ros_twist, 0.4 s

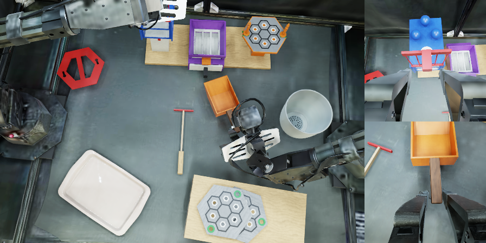R 35 -111 47, 63 30 -71, 43 -90 0, 15. L 195 128 339, 63 4 -78, 2 -100 -3, 34. Camera -225 24 916, 29 2 -96, 10 -99 1

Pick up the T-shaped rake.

right_twist: {linear: {x: 0.079, y: 0.078, z: 0.029}, angular: {x: 0.13, y: 0.10, z: 0.65}}
right_gripper: {position: 0.000}
left_twist: {linear: {x: -0.053, y: -0.013, z: -0.044}, angular: {x: 0.36, y: 0.13, z: -0.58}}
left_gripper: {position: 0.035}
